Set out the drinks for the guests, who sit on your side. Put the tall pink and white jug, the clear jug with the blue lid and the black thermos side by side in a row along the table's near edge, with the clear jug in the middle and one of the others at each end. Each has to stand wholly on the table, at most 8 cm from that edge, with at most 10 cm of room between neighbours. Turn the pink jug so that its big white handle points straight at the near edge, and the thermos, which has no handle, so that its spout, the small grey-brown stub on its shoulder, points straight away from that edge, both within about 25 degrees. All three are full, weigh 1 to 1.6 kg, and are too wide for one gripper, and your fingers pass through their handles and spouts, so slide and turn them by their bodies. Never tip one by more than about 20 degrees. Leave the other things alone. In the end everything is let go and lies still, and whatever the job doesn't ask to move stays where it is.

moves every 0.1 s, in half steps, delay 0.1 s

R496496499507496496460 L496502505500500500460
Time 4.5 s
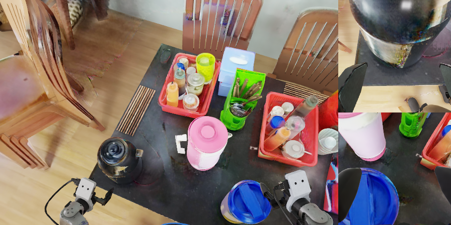C564 R576694289473561574595504531082e583675216 L439736294535561571591496459082e444720226

R492494498515490492460 L493502510500502500460
R486488498527484487460 L488504517500502500460
R484486499532480485460 L486504519500502500460
R478486497535476481465 L485504521500502500464
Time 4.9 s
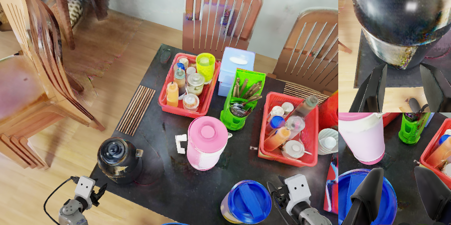C564 R575693288472552581593495536017e582679212 L437737296535561571591495459020e443720228

R476486497536476479483 L485504523500502500481
R472488496536476479500 L487504523
R468488494536476479500 L485504523498504499500
R464490493534476479500 L485504521
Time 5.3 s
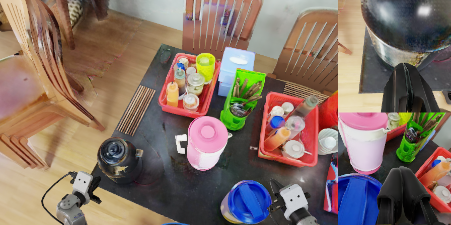C564 R573690287467538586587478543000e580685208 L435737300536561570591495458000e441719232

R462492495534476479500 L485504523
R457494495534476479500 L487504521
R456496495534476479500 L485502523500502500500
R451498496534476479500 L485500523
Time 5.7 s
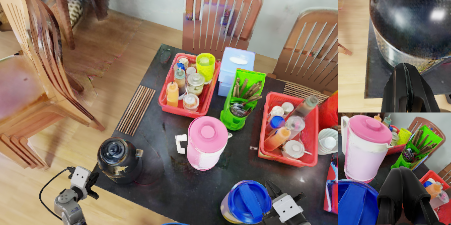C564 R567688286459521589577456546000e576694205 L432738304537561569590494457000e439718236

R448498499534478479500 L485500523
R442500499534478479500 L487500523501502498500
R437502500534478479500 L487500523
R430504502536478478500 L487498523
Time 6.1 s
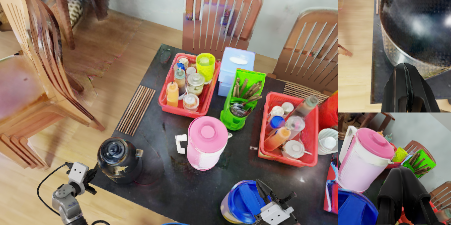C564 R559688286451507587566438542000e573702206 L430739308539561569590493456000e438716240

R426506503536476478500 L489498524
R415508503534476479500e491528516 L489498524
R409510504533476481500e494524519 L488498526500502500500
R403514504531476482500 L489496524
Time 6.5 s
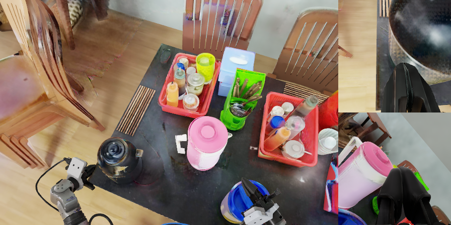C564 R548689288442496582553422534000e570710209 L428739312539561569589493456000e437714245

R403514504531478482500 L490496524
R401520501523480486500 L494498521
R400522499518482489500 L494496521502502499500
R401522495513482491500 L492494519
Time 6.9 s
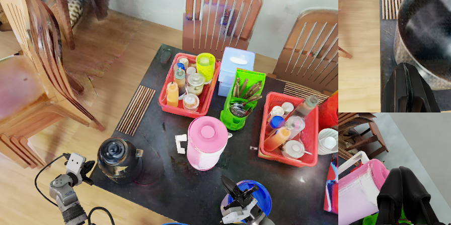C564 R535692290435490575543414526000e568714213 L427739315540561568589492455000e437713248

R402520493510484495500 L493494517
R404520492505486497500 L495494515
R405520490504486499500 L495492515
R432510490502488499500 L496492511
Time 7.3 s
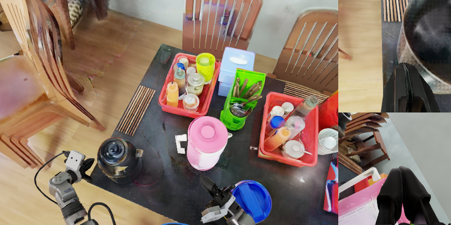C564 R519697291430489570538411524000e563720218 L426740318541560568589491455000e437711251

R433514492502488499500 L496492511
R426520496500488500500 L498490514
R428520497500490500500 L497490516
R432528504497490497500 L495490515504500499500
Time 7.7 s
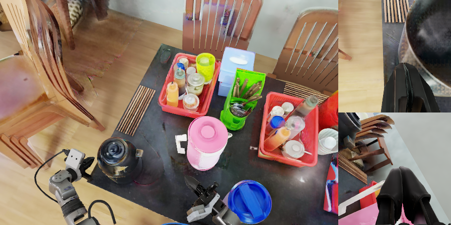C564 R508701292427491567535410526000e558724223 L426740319541560568589491454000e437710253

R432534511495488494500 L495490515
R428540518496486493500 L495490517
R448526507497488495500 L496490513
R451528510495490494500 L496490511
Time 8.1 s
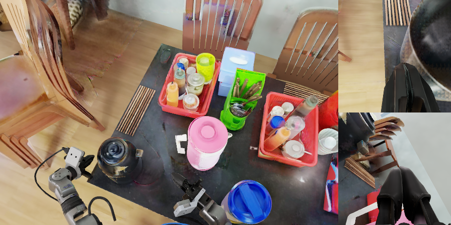C564 R499709296424497564529409531000e554727229 L426740321542559569589490455000e437709255

R447532515495490494500 L498490514
R441540522494490494500 L497488516504502501500
R440546524490490491500 L497490516
R440546526490490491500 L498490514502502499500
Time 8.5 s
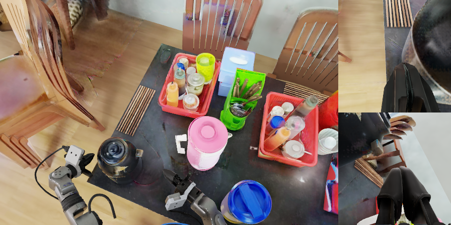C564 R492717301422505562523410536000e550728235 L426739322542559569588490454000e437707257

R445542523492490491500 L500490515
R447544522490490491500 L500490513
R445542523490490493500 L502490513502502499500
R450532518492490493500 L501488511
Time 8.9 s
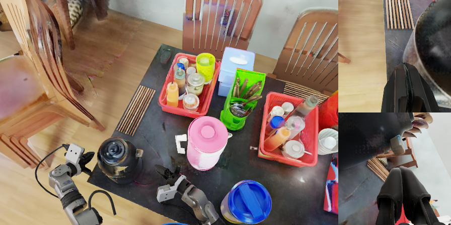C564 R485727308421516559515412544000e546728242 L426739324543559569588489454000e437706259

R455528516492490493500 L503488509504504499500
R459520512494490494500 L505488510504504499500
R459516511493492496500 L505488510504504499500
R463510505494492498500 L503488509
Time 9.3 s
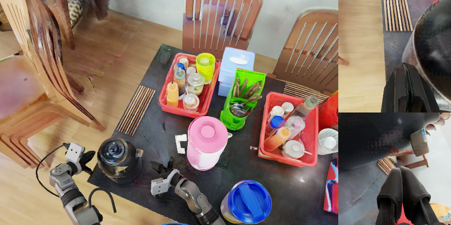C564 R480735312421525556509414550000e543727248 L427739325545557568587488453000e437705261

R469498499498492501500 L502488507502504499500
R471494498499492502500 L504486507
R469490499499492502500 L505488506
R469488499501492502500 L504488507504504499500
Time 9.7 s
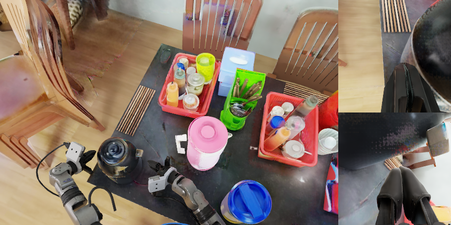C564 R478738313421529554506416554000e541726251 L427739325546557568587487452000e437704261

R469488499501492502500 L506488508
R471486498501492502500 L506492506
R469484499501492502500 L505490506
R470484497501492502500 L506488508502504499500
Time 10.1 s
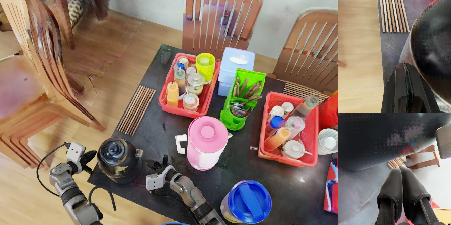C564 R477740315422532553504417556000e539725253 L428739325548557567586487450000e437704262

R475482494501492502500 L504488507e494488505
R479480494503492503500 L503492505
R479476494505492504500 L500488506
R479476494507494504500 L500488508
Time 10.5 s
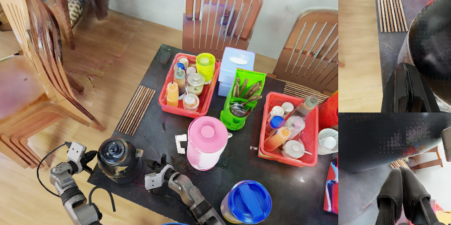C564 R476741315422534552503418558000e538725254 L429739325549557566585486449000e437703262

R480474492506494506500 L500490506
R480474492506494506500 L499494504
R485476495505494506500 L499496502
R490484497
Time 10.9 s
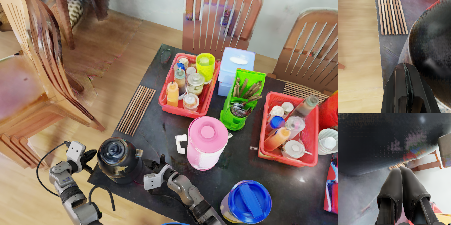C564 R475740314420532551503418556000e538724254 L429738325549556567585487449000e437702262

R494492498
R498498499
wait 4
R483502501492496498500 L510500495502508494500
R466504502485492495500 L519500491502516488500
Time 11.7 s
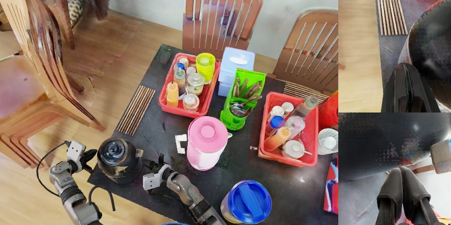C564 R473737314419530550503417556000e537724255 L429738325550555567584487448000e437702263

R465506500487492496500 L526502489499516489500
R473506498492496498500 L526512485495512494500
R478498491498496501500 L527514487495510494500
R473488485501492504500 L536508492497512491500
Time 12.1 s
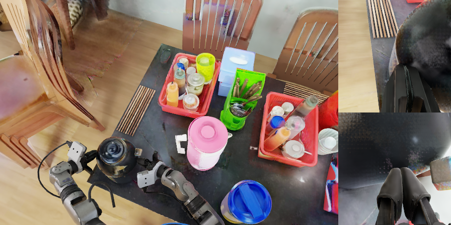C564 R468737315418533546501420560000e534722258 L431738324555554564581485444000e437700264

R477486487493490504500 L541504488500516485500
R479486487486488504500 L546502479503520484500
R485486493473490506500 L550500465512526483500
R488488498464492508500 L555496458515528484500
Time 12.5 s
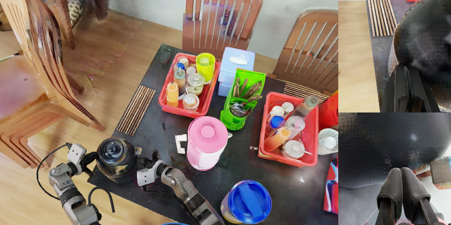C564 R468737316417537542500425566000e534720260 L431738322556551565580486442000e436705259

R489490503459494511500 L558494455521528486500
R489494503459496512500 L560490455524528489500
R484496497460496513500 L561488458524524491500e501534442
R480498492462494514500 L560484462523522492500e501526442
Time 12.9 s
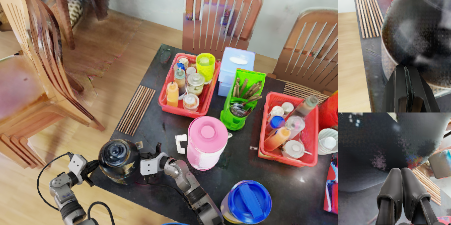C564 R471737320417543536506442581000e532717264 L435739313562544565575492434000e436711249

R476498490467492513500 L561482466521518492500
R474498488471490514500 L559482472521518492500
R468494480479488513500 L547480483517514493500
R465494472486484510500 L537480488514510494500
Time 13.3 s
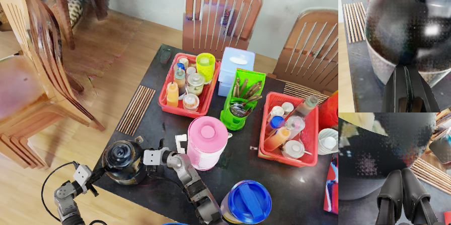C564 R473738324417544534512455588000e531714267 L440739307566539564571496430000e436714241

R463494470491482510500 L535482490512508493500
R461494469493482510500 L535482490514508494500
R462494467493482510500 L531482493512508493500e499500483
R462492467493482508500 L526482496512508493500e497498489
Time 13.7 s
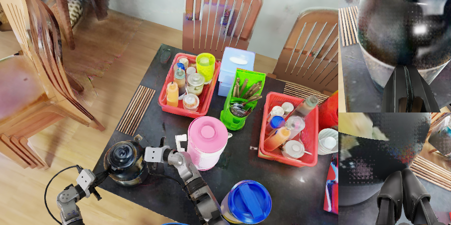C564 R473738325416543532514459590000e531712269 L444738304567537564570498428000e437716236

R462492467495484509500 L526482497512508493500
R462492467497486510500 L526482497512506495500
R462492467499486510500 L528482496512506495500
R462492467499486510500 L523482499512504495500
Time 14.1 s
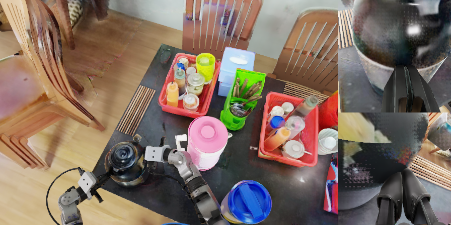C564 R473738326415542533515460590000e531712270 L446738302568536564568499427000e436715234

R461492465498484508500 L520482502510504495500
R461492463498482508500 L515484505510504495500
R461492463498482508500 L515484505508504494500
R461492463496482505500 L515484507508504494500
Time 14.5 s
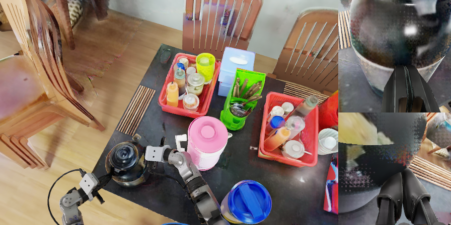C564 R473739326415541534517460590000e531712269 L446738302568535564569499427000e437715233

R461492463496482505500 L515484507508504494500
R461494463496482505500 L513484506508504494500
R461492463496482505500 L513484506508504494500
R461492463496482505500 L515484507510504495500
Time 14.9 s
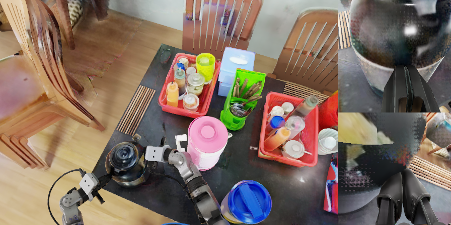C564 R473739326415540534517460590000e531712270 L446738302568535564569499427000e437715233

R481496480499490502500 L504490499505502497500
R498498499500498500500 L495496494502500499500
R509498511504510499500 L484496485502496501500
R520498523510520501500 L470496474501492502500
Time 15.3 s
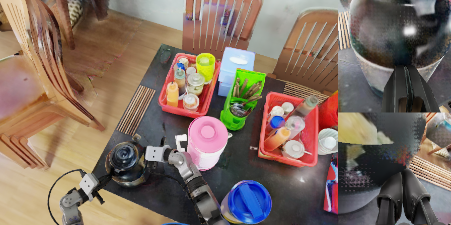C564 R473739326415540534517460590000e531713268 L447738301569534564568499427000e437715231

R531514509510520501500 L487504467497496503500
R538530493508514502500 L517508465496506501500
R540540472507508504500 L545514463494514500500
R543540463509506505500 L557522457492516500500
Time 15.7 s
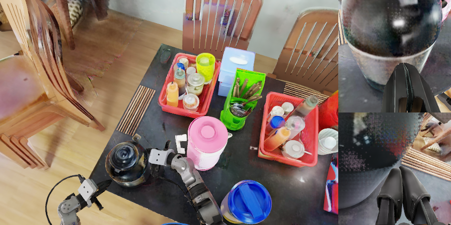C564 R479744325418537544528459587000e534718263 L448739295570537561566499425000e437715227

R534532464509504505500 L554522460491514501500
R529526459506504506500 L557520465493516504500
R532528451504504507500 L564520467493516504500
R532528449504504507500 L566520470493516502500
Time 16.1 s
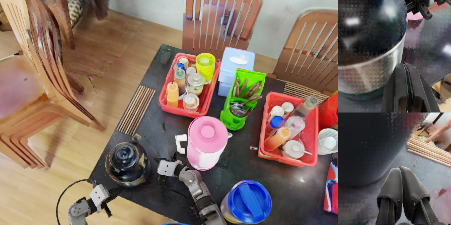C564 R486752316418532548534460585000e538724253 L460741289577539551557496418000e439716223

R532522445503506509500 L568520470493516502500
R531520438503506511500 L569520471493518502500
R531518440501506511500 L566518470493516502500
R531512440498508512500 L564516474494516500500
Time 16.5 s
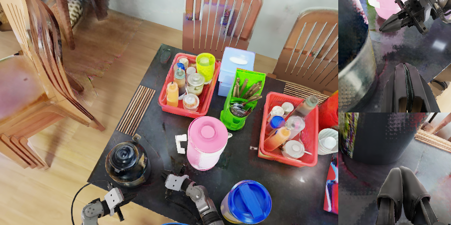C564 R492757306419527552540462583000e542728241 L473744285582540541547494412000e441717222

R534510435496510513500 L566514476496516501500
R534510437496510513500 L565514480496514501500
R537504440496512513500 L565512486498514501500
R544504438491514514500 L567510491499516502500
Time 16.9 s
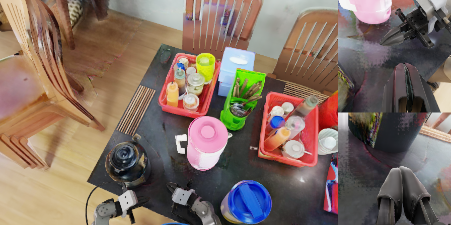C564 R497759295420523556548468582000e545728229 L484745282586540532538493408000e443719223

R546502437491516514500 L566508495502516501500
R548500437489518515500 L570508498502518501500
R549500435487520515500 L571508501503518503500
R547500441487520515500 L566508501503516503500
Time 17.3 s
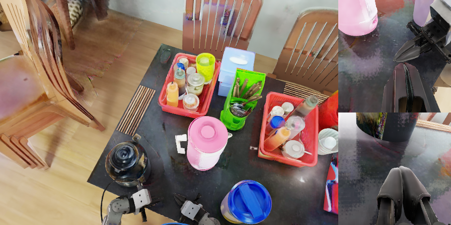C564 R505759283425520564560479577000e547726217 L497745283589539524527497404000e446722228

R549500442486520512500 L562508502503516503500
R554504439484520510500 L561506504503516503500
R556506440484520510500 L557508505503514505500
R561504443486518506500 L551508503503512505500
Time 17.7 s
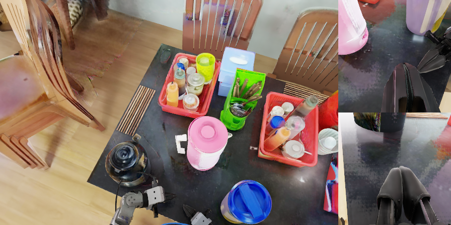C564 R514759274433520571571490570000e548721208 L508744284591539516517501401000e450724235

R567504445487516502500 L546508501503512505500
R571504444485516500500 L543508503503512503500
R545504462492510500500 L529508501501506502500
R549502463492510500500 L527506500503506503500
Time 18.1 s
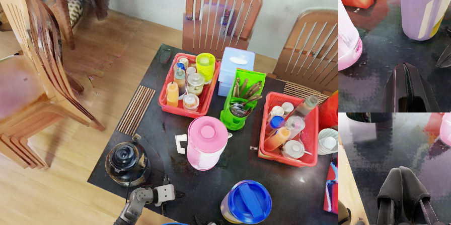C564 R525759267440523576578494563000e551716201 L515744285591541511510504401000e453726240

R562502456489510496500e526468477 L531502501506508502500
R578504444485514495500e532458472 L539502503506510502500
R552504459490510497500 L527504502504506501500
R554498466493512496500 L527504500503506503500
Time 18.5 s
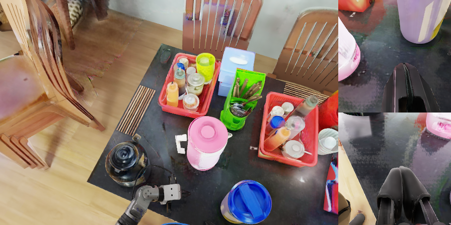C564 R534758262444526579581495558000e555711198 L520744286591541508505508400000e456726243

R568498462490512493500 L533502502506508502500
R583496454486514490500 L541500502508510502500
R559498466490510493500 L527502500506506502500
R559496470490510493500 L530502499506506502500
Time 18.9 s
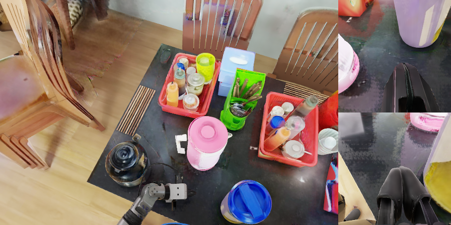C564 R544756259450529582584494553000e557708197 L524744286591542505501511401000e458726246

R572494470490510491500 L534500500508508502500
R588490464487512488500 L542500500510510503500
R563494471490510491500 L530502499506508502500
R564490482493510489500 L530502497508508502500
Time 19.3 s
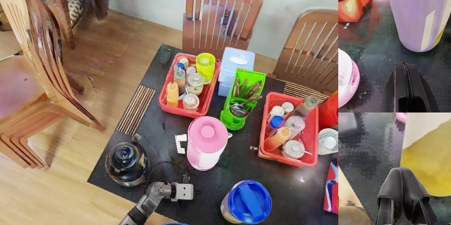C564 R555753256457533584587491548000e561704196 L530744287590543502495516401000e462726250

R574488491493510488500 L534500498510508501500
R590482494491512487500 L542498498512510502500
R566492489490510491500 L530500499508506500500
R561490500492510491500 L530500497508508500500
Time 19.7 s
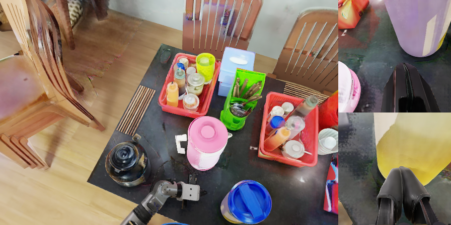C564 R566750258462534586589487544000e565701197 L535744287590544501490521403000e465725252

R563488513493510489500 L533500495508508500500
R567484520495510488500 L537498495510510501500
R557484518497508491500 L531500495510508501500
R548488515496508493500 L529498494508506500500
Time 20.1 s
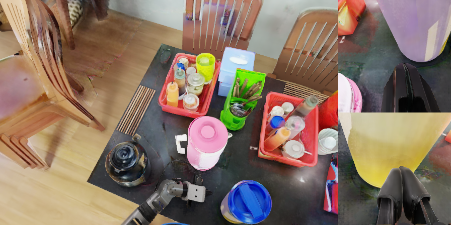C564 R573747263466535587590484541000e568700199 L539744286589545499485526405000e467725254

R541490510496506493500 L527498494509506499500
R533492508495506494500 L525496495507506498500
R529492507495504494500 L520496496506504500500
R526494504495504494500 L518496495504504499500
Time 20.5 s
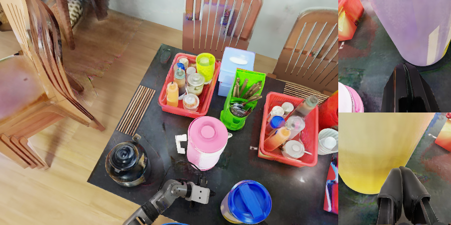C564 R577745267468535588590483540000e570700201 L542744286589545498483530406000e469724255

R526496504496504493500 L518496495504504499500
R527496502496504493500 L518496497504504499500
R527494502495502494500 L518496495505504497500
R525494501495504494500 L516496496505502497500
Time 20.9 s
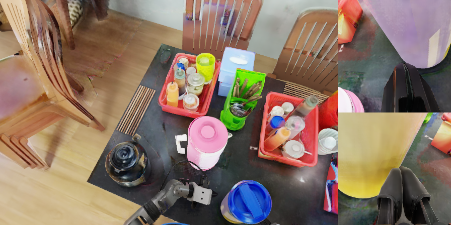C564 R579744269469535588590481539000e571699202 L544744285589545497481531407000e470724255

R522498496495504494500 L514496496
R519500493495504494500 L511494497
R517500491495502494500 L511494497
R517502491495502494500 L509494497
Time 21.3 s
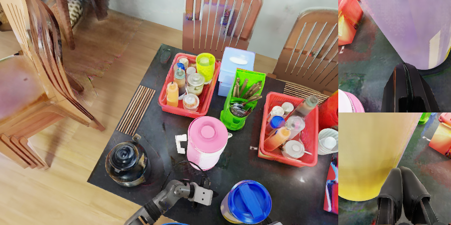C564 R579744270470535589590481538000e572699202 L544745285589545498481532407000e471724255

R517502491495502494500 L509494497
R518502489494502494500 L504498499
R512502489495502496500
R508502494
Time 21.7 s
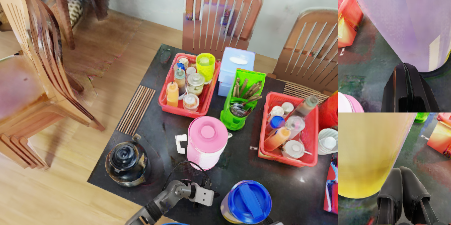C564 R581744269471537588590480538000e572699202 L545744285589545498481533407000e471724255

R503500497
hold
hold
hold
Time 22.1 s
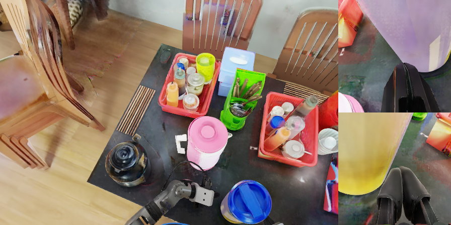C564 R581744269471537588590480538000e572698202 L545744285589545498481533407000e471724255

hold
R488500507499496502500 L512498495507504498500
R477498514500494506500 L524498489514508496500
R468498515502492507500 L528498483511508497500
R467498513503494505500 L526498483505506497500
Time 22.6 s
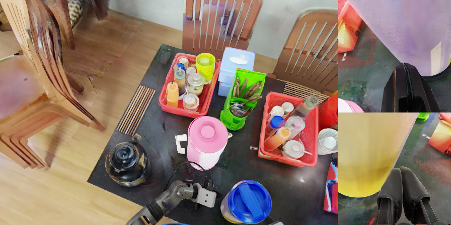C564 R579744270468537587590482540000e572698202 L549743284590543497479538410000e473724256

R465494510505492504500 L520492481501506496500
R464492510505488504500 L518486481502508494500
R453492509505484506500 L503488484504508493500
R441492509505480506500 L492486485507506490500
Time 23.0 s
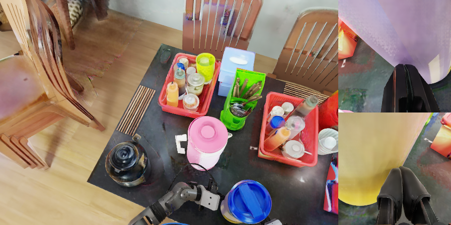C564 R577743272469535588591483539000e572698202 L550743283590543497478540411000e473724255

R423492512505478510500 L472486487509502486500
R412490513505476512500 L459484492509500484500
R405490515507476512500 L451482496510496482500
R405490517507476512500 L453478498510492480500
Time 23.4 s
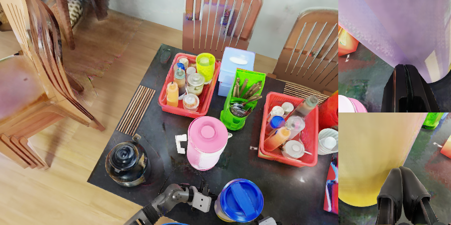C564 R569743273463534586589487544000e572699202 L541745283592540501481545413000e466725252

R407490518506478514500 L454476501508486480500
R407490516506478514500 L453474502510484480500
R407488516508480515500 L453472504510482480500
R407488516508480515500 L453472504512482481500
